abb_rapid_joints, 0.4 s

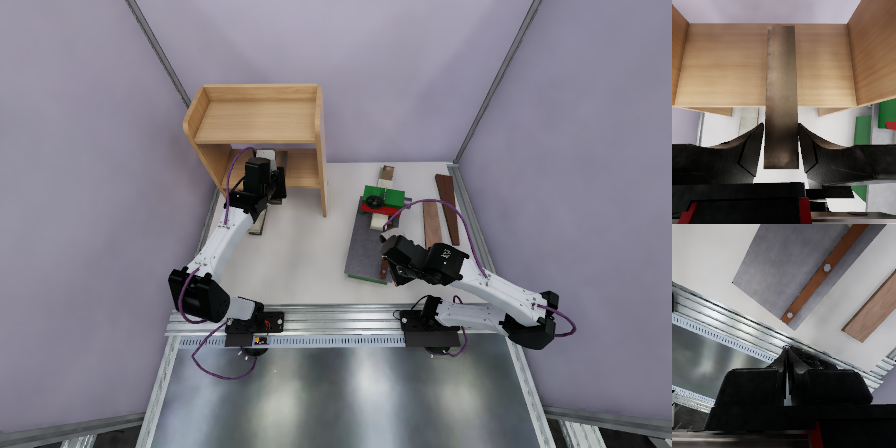R joints 61 55 62 -73 14 33, 103 -162 193, 42 23 -88, 43 -90 -3, 0. L joints -16 80 76 -29 -13 -8, 399 227 266, 85 -1 -52, -2 -100 0, 51. Camera -180 11 964, 52 1 -85, -1 -100 -1
T_ROB_R: MoveAbsJ [61.1,54.7,61.7,-72.8,14.0,32.6], vmax, fine, tool0;
T_ROB_R: g_MoveTo 0.0;
T_ROB_L: MoveAbsJ [-16.0,80.0,76.0,-28.6,-12.5,-7.6], vmax, fine, tool0;
T_ROB_L: g_MoveTo 50.9;

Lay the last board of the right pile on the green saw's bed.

T_ROB_L: MoveAbsJ [-39.0,62.4,64.0,-39.6,-32.4,-21.6], vmax, fine, tool0;
T_ROB_L: g_MoveTo 37.0;
